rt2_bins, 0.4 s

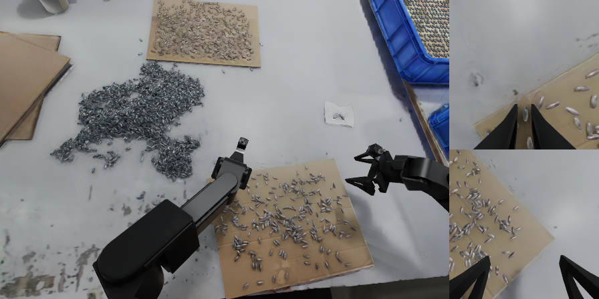R 483 -194 113, 36 50 -79, 82 -57 1, 79. L 510 166 33, 25 -13 -96, -42 -91 1, 16. Camera 259 284 820, 39 -12 -91, -8 -99 10

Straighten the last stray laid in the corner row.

0 128 128 128 128 128 128 51 122 129 119 129 129 129 215
